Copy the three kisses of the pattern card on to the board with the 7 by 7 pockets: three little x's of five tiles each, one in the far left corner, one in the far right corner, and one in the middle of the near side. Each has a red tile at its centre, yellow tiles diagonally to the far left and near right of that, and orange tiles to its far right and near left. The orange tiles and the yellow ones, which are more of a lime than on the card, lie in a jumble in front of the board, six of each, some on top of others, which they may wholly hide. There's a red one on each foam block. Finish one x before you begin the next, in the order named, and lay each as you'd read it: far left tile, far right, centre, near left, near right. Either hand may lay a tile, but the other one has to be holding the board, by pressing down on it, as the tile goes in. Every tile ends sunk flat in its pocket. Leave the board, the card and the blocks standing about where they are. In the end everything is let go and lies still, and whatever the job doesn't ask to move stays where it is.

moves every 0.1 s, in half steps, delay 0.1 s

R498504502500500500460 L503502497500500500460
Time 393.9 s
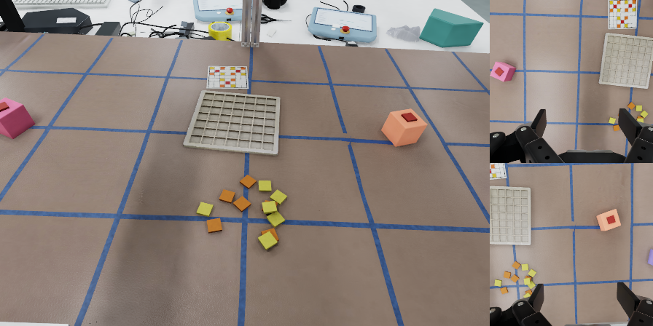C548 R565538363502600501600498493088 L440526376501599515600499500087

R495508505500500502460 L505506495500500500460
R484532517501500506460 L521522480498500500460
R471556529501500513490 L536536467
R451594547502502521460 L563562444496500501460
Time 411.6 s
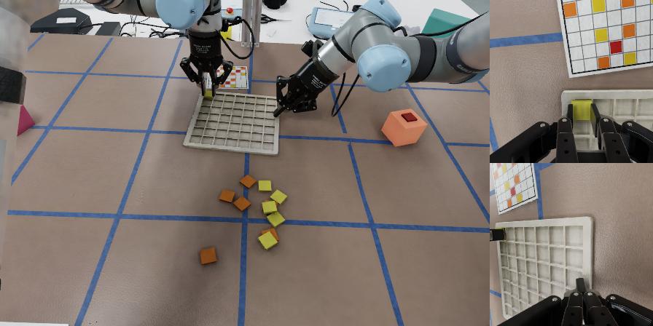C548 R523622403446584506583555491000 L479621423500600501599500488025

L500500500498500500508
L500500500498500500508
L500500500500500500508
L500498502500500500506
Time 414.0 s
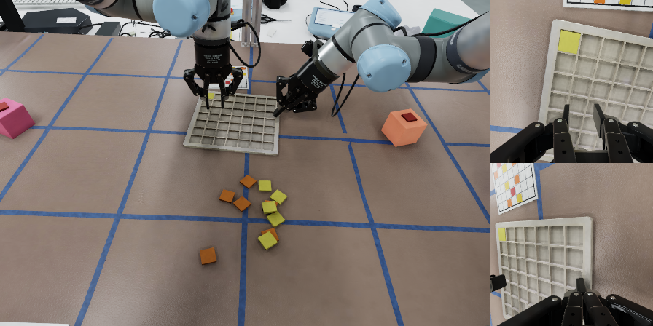C548 R523622403446584506583555491000 L486616399500600500599500511033

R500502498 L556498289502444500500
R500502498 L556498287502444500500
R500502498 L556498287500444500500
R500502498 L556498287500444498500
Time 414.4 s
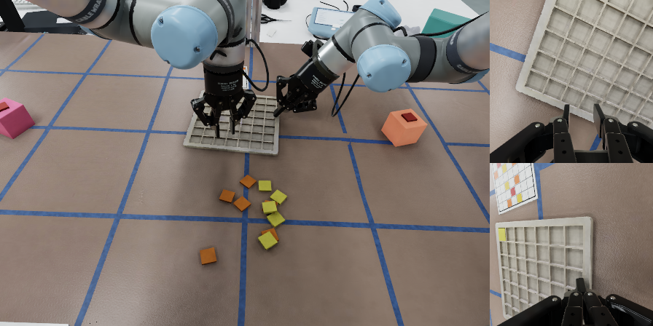C548 R523622403446584506583555491000 L492616374500600500594500534033

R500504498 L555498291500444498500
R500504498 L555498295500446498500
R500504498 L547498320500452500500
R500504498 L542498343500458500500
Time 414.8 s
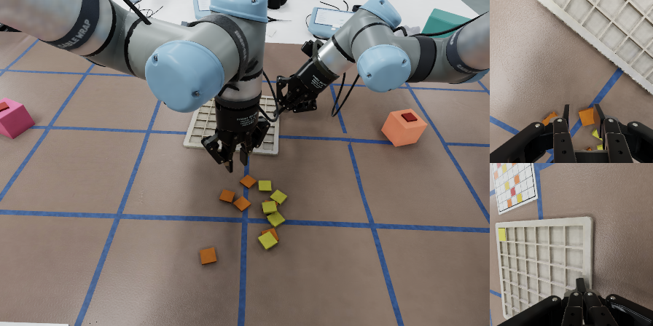C548 R523622403446584506583555491000 L499615349500600500584500555033

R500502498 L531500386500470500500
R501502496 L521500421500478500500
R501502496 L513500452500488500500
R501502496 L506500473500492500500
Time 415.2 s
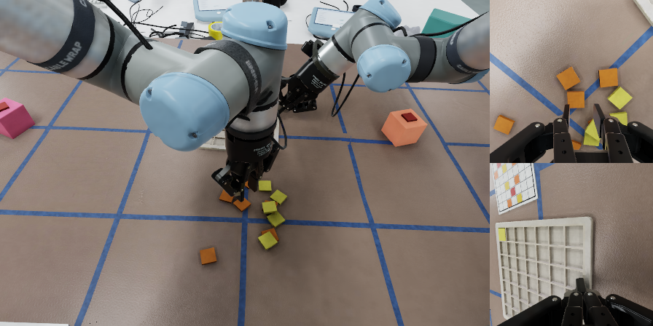C548 R523622403446584506583555491000 L503615334500600500575500566033

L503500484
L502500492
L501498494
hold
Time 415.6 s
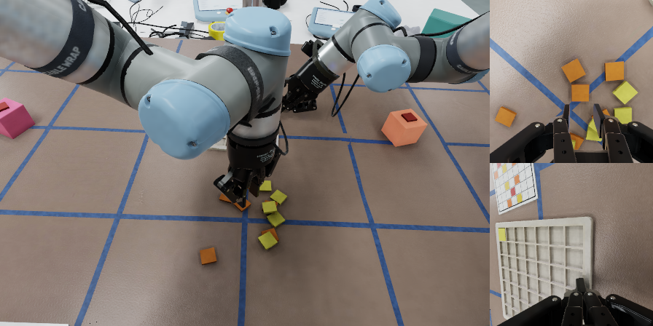C548 R523622403446584506583555491000 L504616332500600500573500568033

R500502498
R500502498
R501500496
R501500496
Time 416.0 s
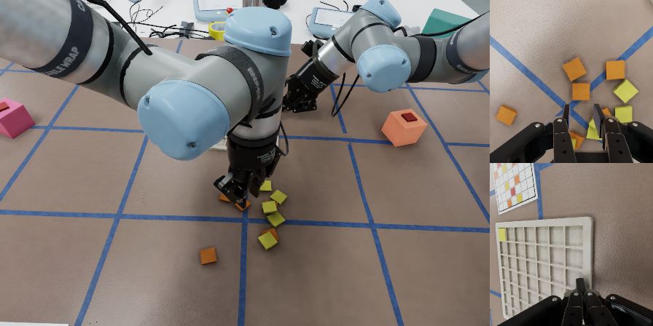C548 R523622403446584506583555491000 L504615331500600500573500568033

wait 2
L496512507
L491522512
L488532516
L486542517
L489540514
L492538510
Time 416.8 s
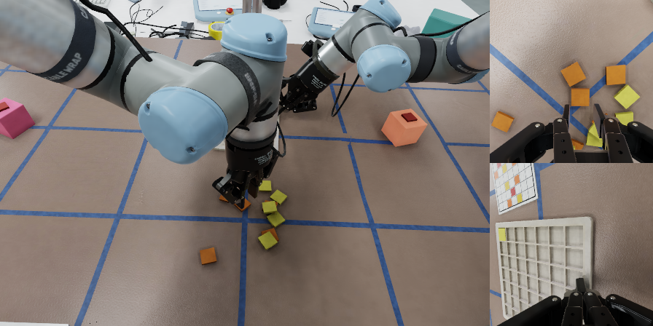C548 R523622403446584506583555491000 L503618333500600500573500568033

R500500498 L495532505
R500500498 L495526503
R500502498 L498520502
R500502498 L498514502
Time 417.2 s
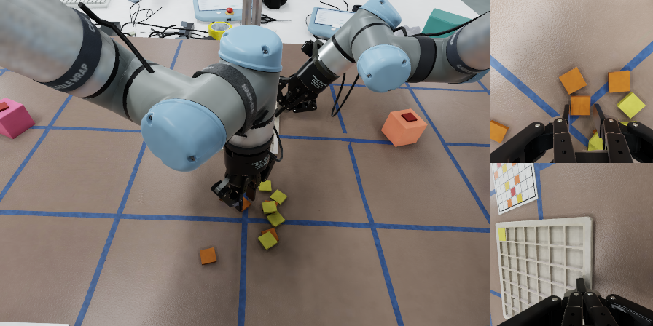C548 R523622403446584506583555491000 L502622334500600500573500568033

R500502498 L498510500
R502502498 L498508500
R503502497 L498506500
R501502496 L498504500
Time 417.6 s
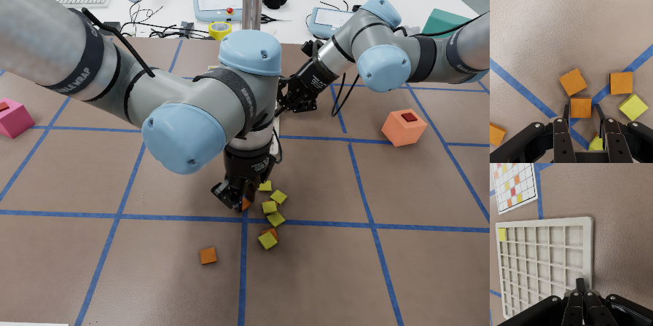C548 R523622403446584506583555491000 L502623334500600500573500568033

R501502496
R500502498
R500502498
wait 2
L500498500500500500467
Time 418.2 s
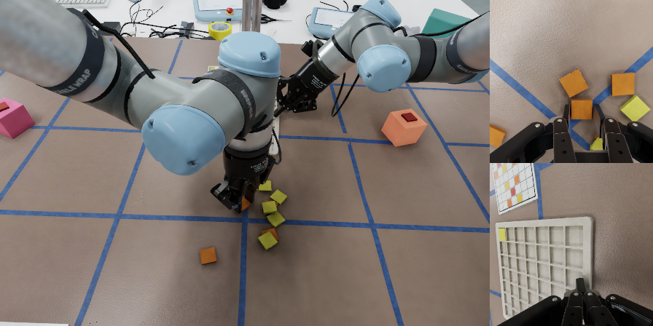C548 R523622403446584506583555491000 L502624334500600500573500568033

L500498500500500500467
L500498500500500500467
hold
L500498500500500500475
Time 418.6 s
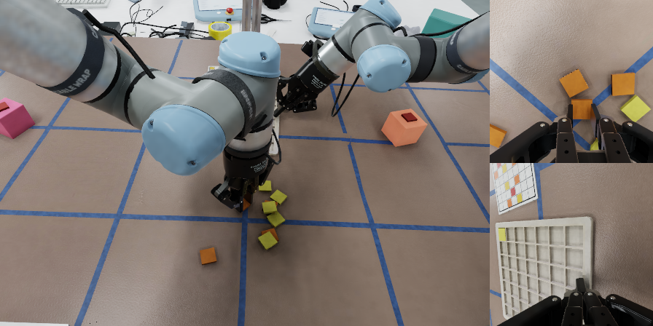C548 R523622403446584506583555491000 L502624334500600500573500568025

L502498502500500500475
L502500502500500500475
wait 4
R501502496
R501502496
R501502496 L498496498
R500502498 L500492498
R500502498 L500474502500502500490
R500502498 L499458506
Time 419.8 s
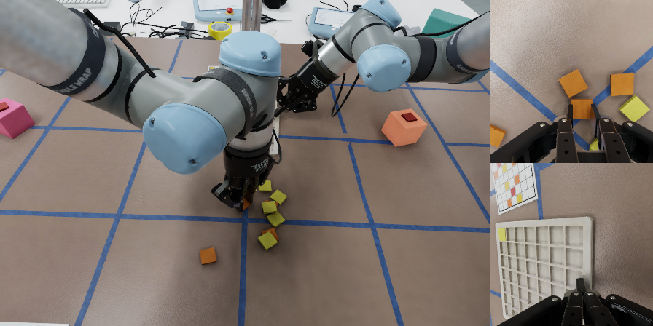C548 R523622403446584506583555491000 L502623334500600500573501568025

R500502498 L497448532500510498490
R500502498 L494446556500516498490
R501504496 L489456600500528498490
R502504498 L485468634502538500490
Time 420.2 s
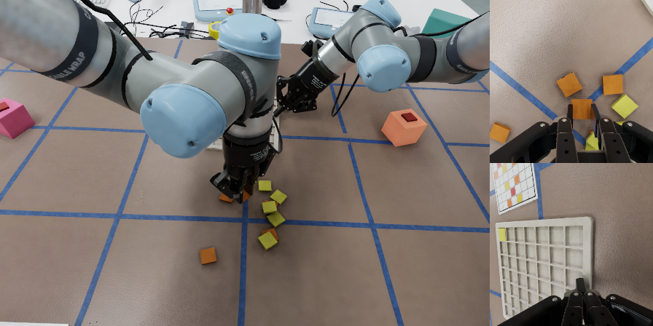C548 R523622403446584506583555491000 L502618337500600499576500566025

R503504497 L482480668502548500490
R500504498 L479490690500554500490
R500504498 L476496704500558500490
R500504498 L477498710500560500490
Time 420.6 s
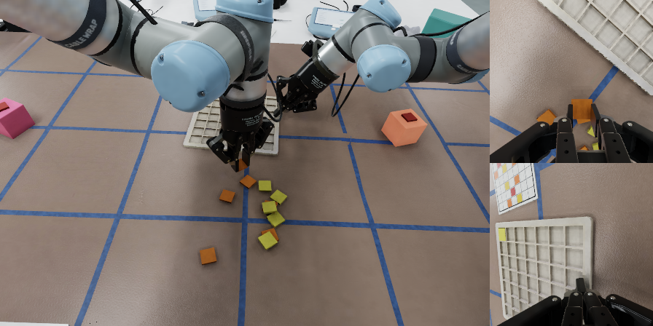C548 R523622403446584506583555491000 L500615355500600500586500551025

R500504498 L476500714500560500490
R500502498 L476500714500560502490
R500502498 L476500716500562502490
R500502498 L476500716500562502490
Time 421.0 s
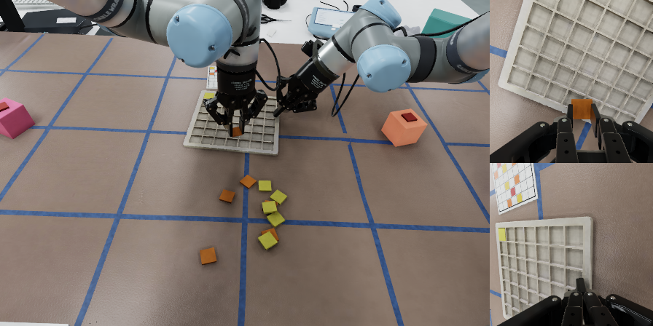C548 R523622403446584506583555491000 L498615381500600500596500528025

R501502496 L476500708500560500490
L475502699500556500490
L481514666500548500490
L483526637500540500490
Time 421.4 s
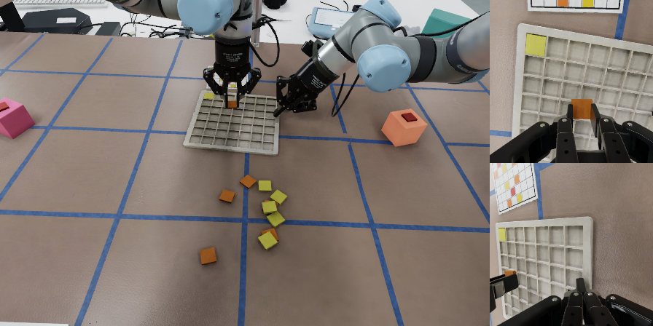C548 R523622403446584506583555491000 L495615406500600500600500503025

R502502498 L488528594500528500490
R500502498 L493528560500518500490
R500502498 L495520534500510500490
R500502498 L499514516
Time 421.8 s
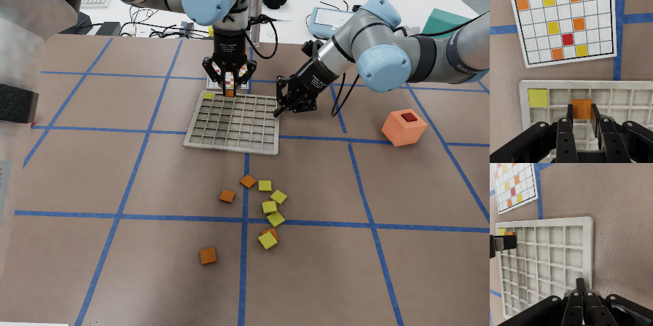C548 R523622403446584506583555491000 L493618419500600500599500490025

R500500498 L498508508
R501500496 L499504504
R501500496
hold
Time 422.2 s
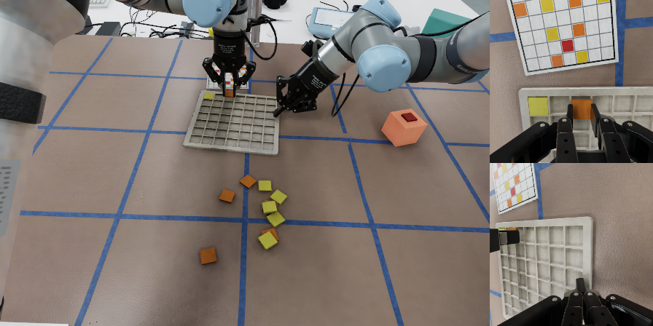C548 R523622403446584506583555491000 L493620421500600500599500488025

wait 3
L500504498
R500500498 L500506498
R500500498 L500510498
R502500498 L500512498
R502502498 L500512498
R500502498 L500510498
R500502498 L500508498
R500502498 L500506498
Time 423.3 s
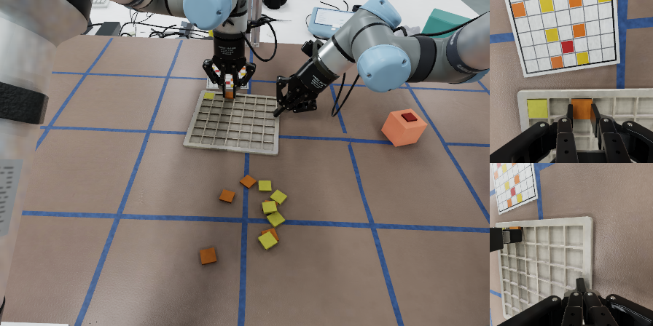C548 R523622403446584506583555491000 L493621421500600500599500488025

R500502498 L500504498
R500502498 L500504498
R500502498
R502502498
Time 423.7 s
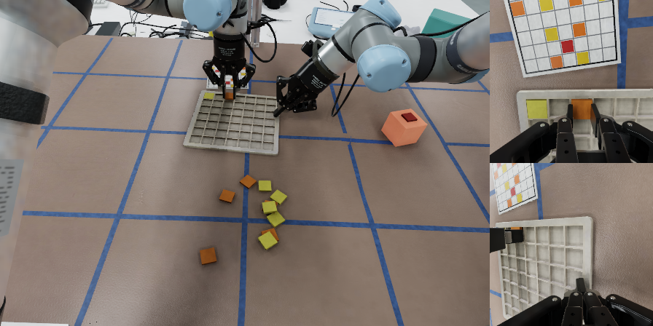C548 R523622403446584506583555491000 L493622421500600500599500488025

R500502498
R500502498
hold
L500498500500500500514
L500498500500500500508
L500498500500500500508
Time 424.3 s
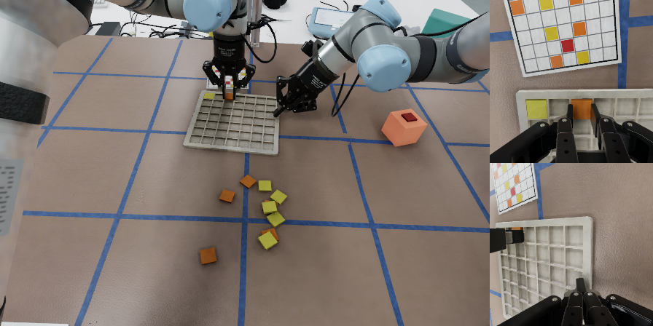C548 R523622403446584506583555491000 L493622421500600500599500488025

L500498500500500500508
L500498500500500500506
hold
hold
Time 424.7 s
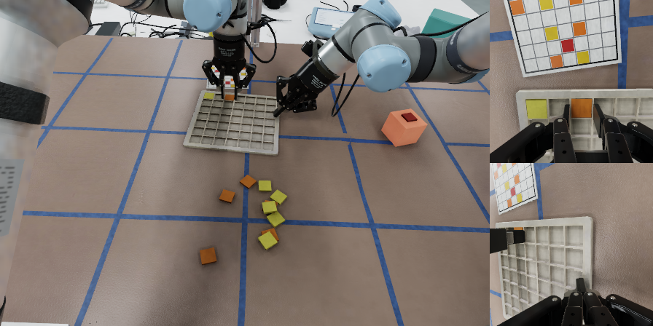C548 R523622403446584506583555491000 L493622421500600500599500488032

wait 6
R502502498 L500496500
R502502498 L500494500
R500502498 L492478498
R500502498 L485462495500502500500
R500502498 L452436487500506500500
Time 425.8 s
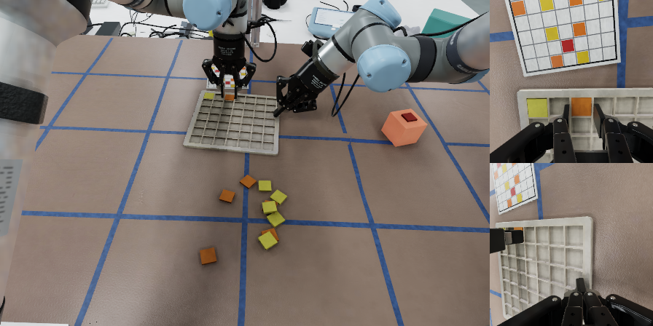C548 R523622403446584506583555491000 L493620421500600500599500488033

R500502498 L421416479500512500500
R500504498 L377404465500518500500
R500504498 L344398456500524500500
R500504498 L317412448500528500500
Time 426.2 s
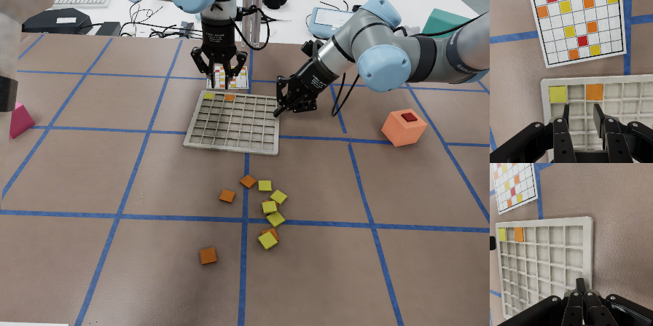C548 R523622403446584506583555491000 L483609418500600501599500483033

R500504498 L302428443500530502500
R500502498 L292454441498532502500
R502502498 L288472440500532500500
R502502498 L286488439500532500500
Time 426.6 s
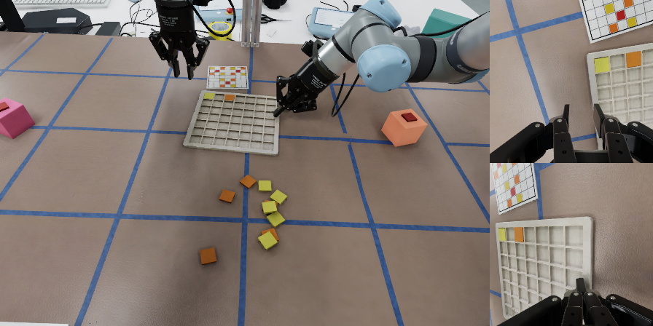C548 R523622403446584506583555491000 L462601413500600500596500472033

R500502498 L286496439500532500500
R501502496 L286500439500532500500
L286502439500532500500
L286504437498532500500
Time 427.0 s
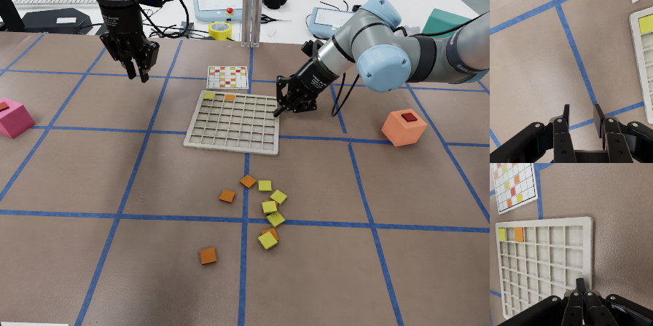C548 R523622403446584506583555491000 L437600406500600501591500459033

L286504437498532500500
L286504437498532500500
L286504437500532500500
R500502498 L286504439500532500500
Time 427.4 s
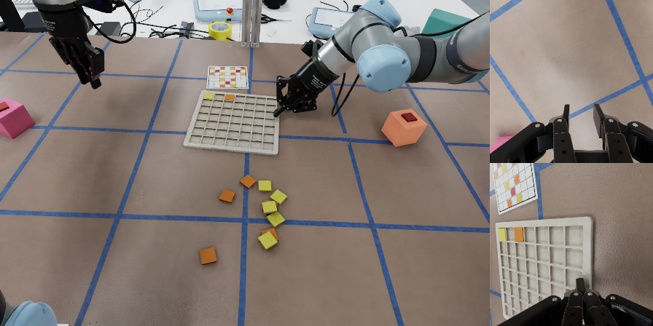C548 R523622403446584506583555491000 L411600399500600500585500448033

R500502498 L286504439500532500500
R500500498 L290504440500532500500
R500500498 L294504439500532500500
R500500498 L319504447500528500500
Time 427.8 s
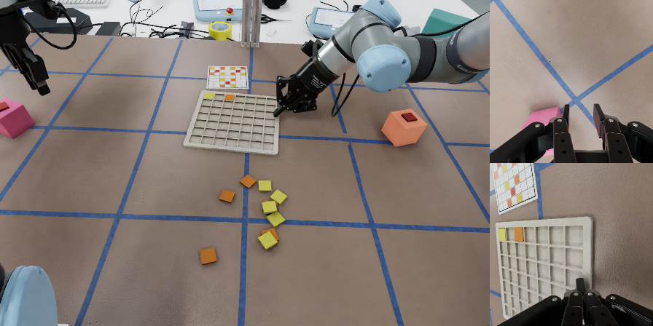C548 R523622403446584506583555491000 L386600392500600500577500437033

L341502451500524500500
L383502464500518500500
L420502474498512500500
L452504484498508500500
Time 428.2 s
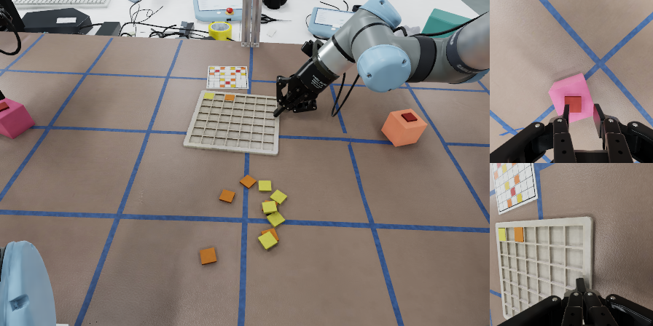C548 R523622403446584506583555491000 L366600387500600501570500429033

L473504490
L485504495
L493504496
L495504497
